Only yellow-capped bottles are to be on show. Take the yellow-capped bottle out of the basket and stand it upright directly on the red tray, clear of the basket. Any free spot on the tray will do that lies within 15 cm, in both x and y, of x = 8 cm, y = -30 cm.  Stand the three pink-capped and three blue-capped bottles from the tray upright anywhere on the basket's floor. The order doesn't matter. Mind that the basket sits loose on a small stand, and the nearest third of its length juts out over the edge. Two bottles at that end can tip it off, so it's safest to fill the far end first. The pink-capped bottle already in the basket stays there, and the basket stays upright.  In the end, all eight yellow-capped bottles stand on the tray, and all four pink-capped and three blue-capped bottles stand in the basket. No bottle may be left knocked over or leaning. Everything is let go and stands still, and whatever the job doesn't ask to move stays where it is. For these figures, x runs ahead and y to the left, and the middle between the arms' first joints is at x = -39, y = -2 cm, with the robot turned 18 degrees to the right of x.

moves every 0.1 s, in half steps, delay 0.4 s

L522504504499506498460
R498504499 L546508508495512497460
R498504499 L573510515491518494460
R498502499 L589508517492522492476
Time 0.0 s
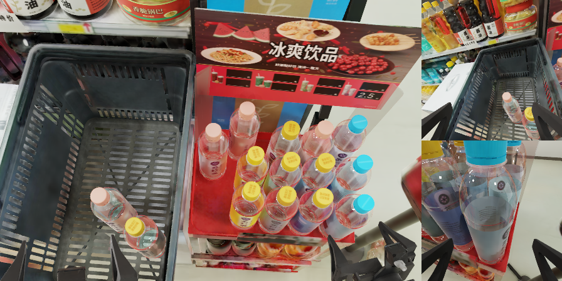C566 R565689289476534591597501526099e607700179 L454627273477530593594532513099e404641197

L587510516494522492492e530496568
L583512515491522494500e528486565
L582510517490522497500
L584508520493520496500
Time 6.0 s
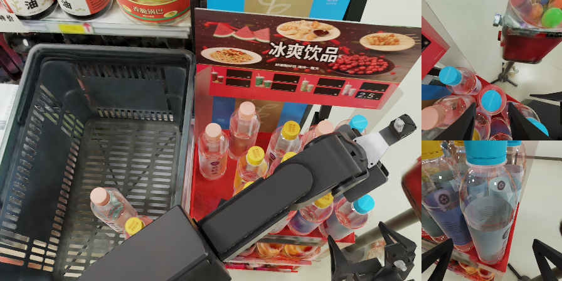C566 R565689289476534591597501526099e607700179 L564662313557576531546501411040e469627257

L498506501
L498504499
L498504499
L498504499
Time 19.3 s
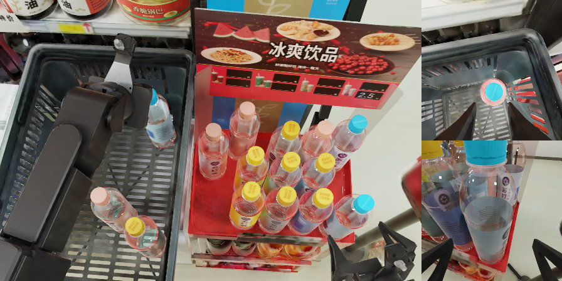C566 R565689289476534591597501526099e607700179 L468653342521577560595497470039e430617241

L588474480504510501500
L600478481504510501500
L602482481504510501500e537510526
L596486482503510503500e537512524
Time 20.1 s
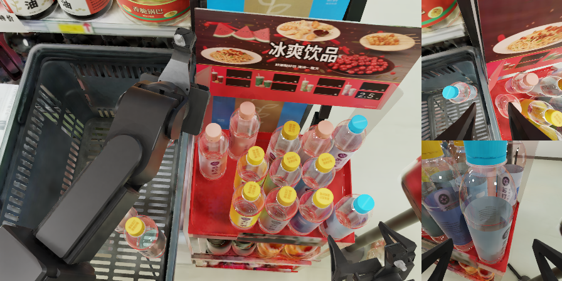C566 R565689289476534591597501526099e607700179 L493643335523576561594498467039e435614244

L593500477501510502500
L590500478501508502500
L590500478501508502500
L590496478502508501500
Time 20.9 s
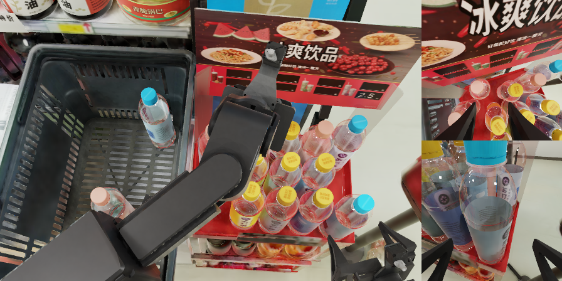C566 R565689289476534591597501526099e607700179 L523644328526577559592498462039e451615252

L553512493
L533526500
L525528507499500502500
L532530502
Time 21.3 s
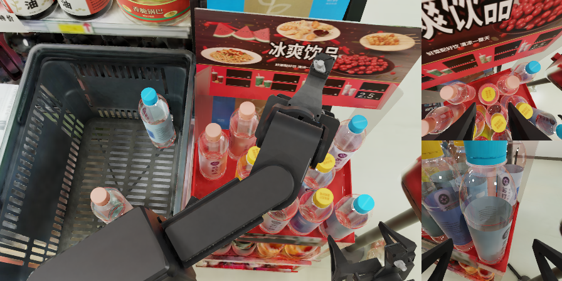C566 R565689289476534591597501526099e607700179 L538644324528576558590499457039e459616256

L531524502
L519520505
L513518507
L511516507
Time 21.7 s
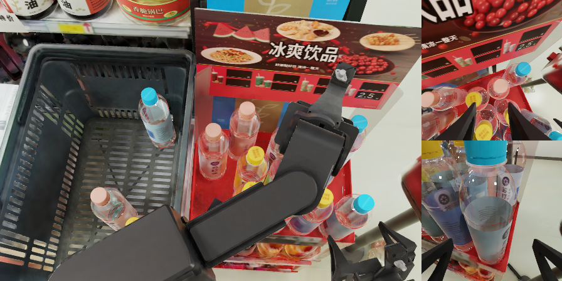C566 R565689289476534591597501526099e607700179 L543649324529577557590499457039e464618257

L512516503502502501500
L512516503
L510516503
L509510504
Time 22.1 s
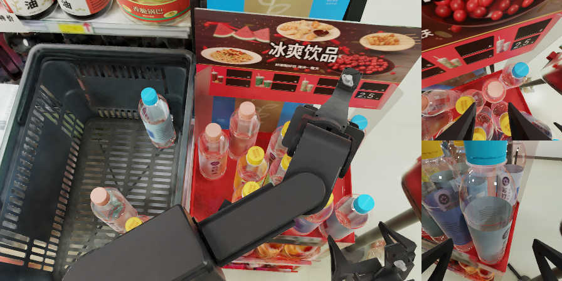C566 R565689289476534591597501526099e607700179 L545653325528577557590499457039e467620258

L510506503
L510502503
L508502502
L508502500
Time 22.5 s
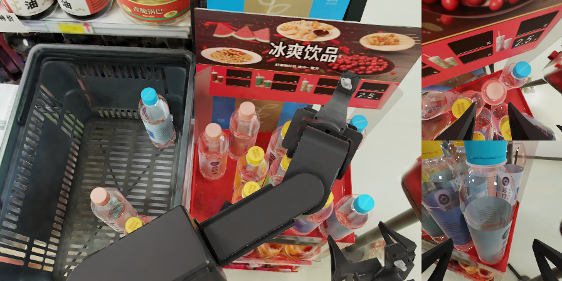C566 R565689289476534591597501526099e607700179 L546655326529577557590499456039e467621258

L508502500
L508500500
L506500500
hold
hold
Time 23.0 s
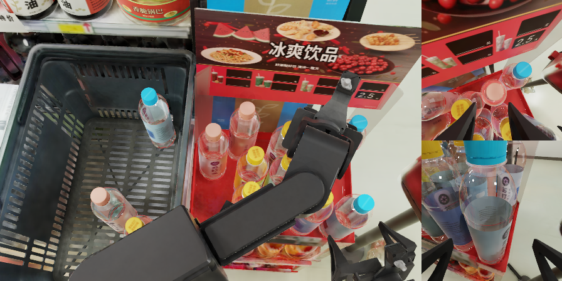C566 R565689289476534591597501526099e607700179 L546656326529577558590499456039e468621258

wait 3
L507520506
L511540513
L511554515
L506554518
L500528515
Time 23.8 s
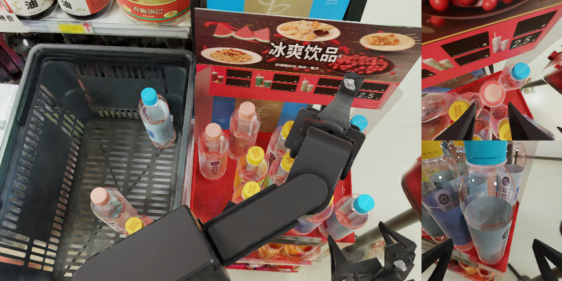C566 R565689289476534591597501526099e607700179 L547656327529576558590500455039e469623258

L497518510
L502514509
L500512506
L499508502
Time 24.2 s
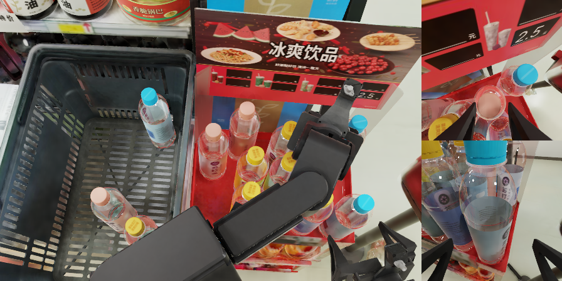C566 R565689289476534591597501526099e607700179 L549666329529577557590499456039e473626258

hold
hold
hold
hold
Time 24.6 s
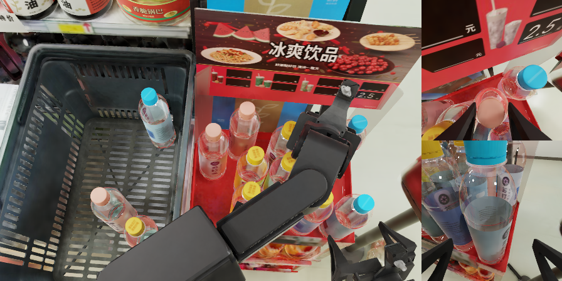C566 R565689289476534591597501526099e607700179 L550668330529577557590499456039e474627258

L500498500500500500461
L500498500500500500461
L500498500500502500473
L500498500500500500473
L498498501500500500473
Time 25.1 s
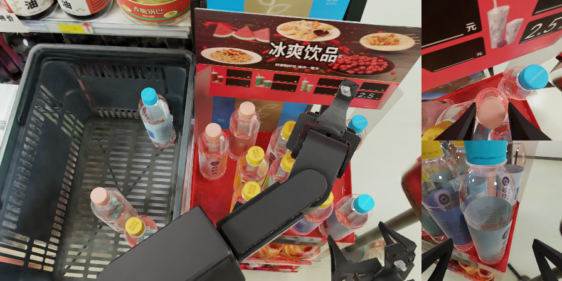C566 R565689289476534591597501526099e607700179 L550668330529577557590499456028e474628258

L500482500
L501466498
L502454499
L506444500
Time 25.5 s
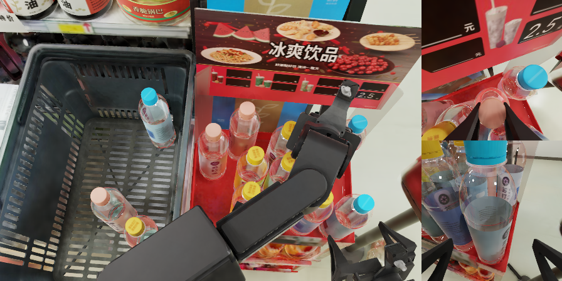C566 R565689289476534591597501526099e607700179 L550668330529577557590499456028e474627258

L508446500
L508456500505502497490
L506468500
L508472500
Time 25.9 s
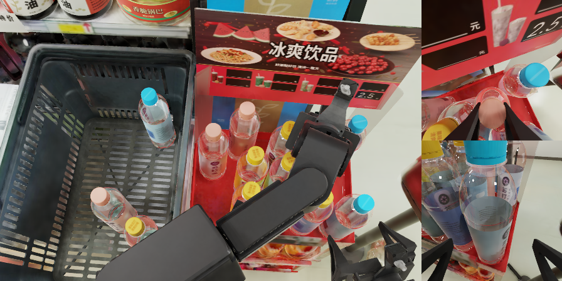C566 R565689289476534591597501526099e607700179 L549666330527578556590500456028e474626258

L508472500
L508472500
L508474502
L504484501
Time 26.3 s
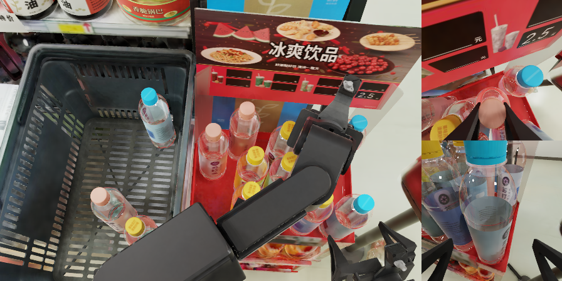C566 R565689289476534591597501526099e607700179 L549664330527578556590500456028e474624258

L502494501
hold
hold
hold
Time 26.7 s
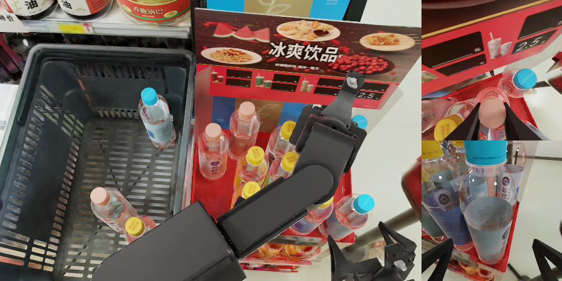C566 R565689289476534591597501526099e607700179 L550661330528577557590500456028e474623258

L500476500
L500452500500504500490
L501412502502506499490
L499388504504506499490
L492380498507506498490
L487384495509504496490
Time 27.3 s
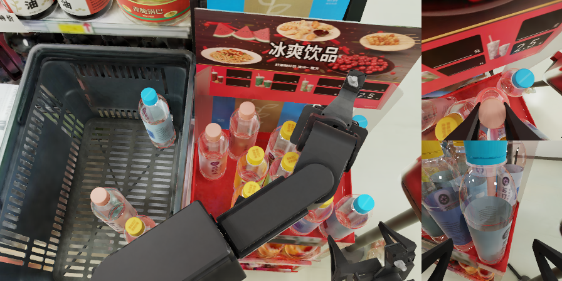C566 R565689289476534591597501526099e607700179 L550658329529578556589499455028e473620258

L480390489512504495490
L474390487512504493490
L473388485512504493490
L472386487514504493490
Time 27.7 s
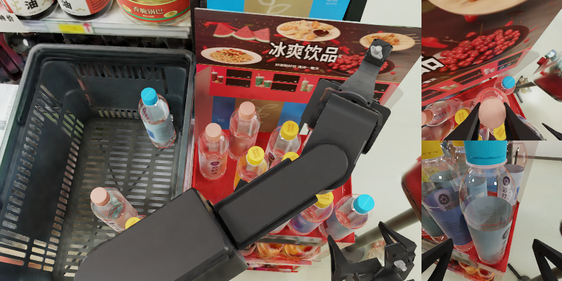C566 R565689289476534591597501526099e607700179 L551636328533576556587499450028e471610258

L462400488512500493490
L449414489510496494490
L427448495505492497490
L415472501501488498490
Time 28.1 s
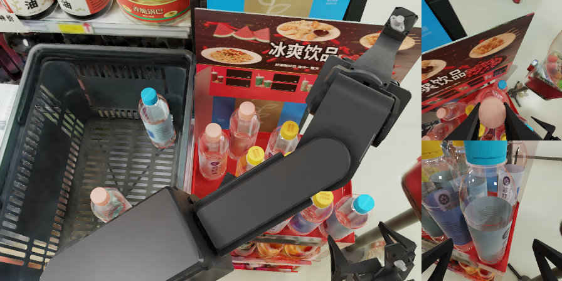C566 R565689289476534591597501526099e607700179 L549614324539569561584499446028e466601257

L408492503496484499490
L409500501498484501490
L413500500498484501490
L413502500498484501490
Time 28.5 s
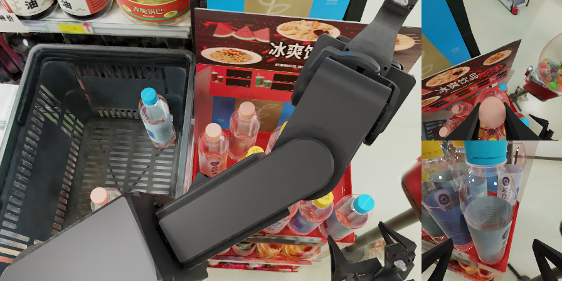C566 R565689289476534591597501526099e607700179 L539602321539566564586499449028e458596253

L411502502498484501490
L409504501498484501490e445484467
L408504503496482501490e445480465
L405502500497482505490
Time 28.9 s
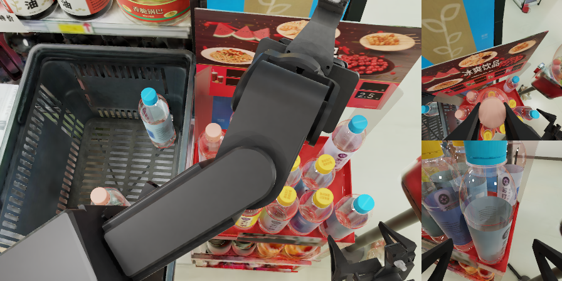C566 R565689289476534591597501526099e607700179 L524603320533568565590498457028e448595249

L409498501499482504490
L409502501498484501490
L407504501498484501490
L405504500496482501490e454484461
